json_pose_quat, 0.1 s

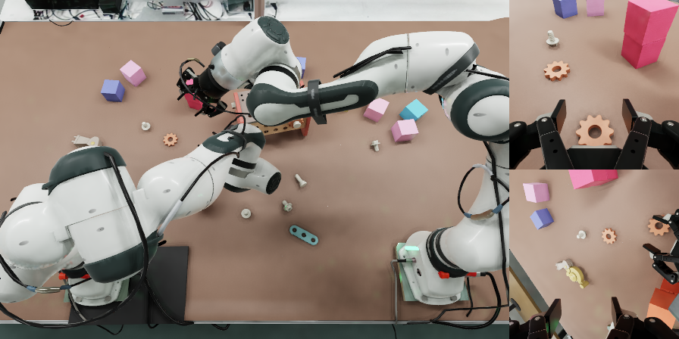R 377 212 305, -1 64 -77, -49 -67 -56, 61. L 381 197 66, 61 63 -48, 71 -70 -2, 68. Camera -87 27 1040, 35 0 -94, 0 -100 0
{"right": {"position": [0.377, 0.212, 0.305], "rotation": [0.330, -0.909, 0.237, 0.091], "gripper": 0.061}, "left": {"position": [0.381, 0.197, 0.066], "rotation": [0.206, -0.796, -0.327, -0.466], "gripper": 0.068}}

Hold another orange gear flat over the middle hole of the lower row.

{"right": {"position": [0.376, 0.211, 0.305], "rotation": [0.329, -0.910, 0.236, 0.091], "gripper": 0.060}, "left": {"position": [0.382, 0.194, 0.055], "rotation": [0.202, -0.790, -0.335, -0.472], "gripper": 0.067}}
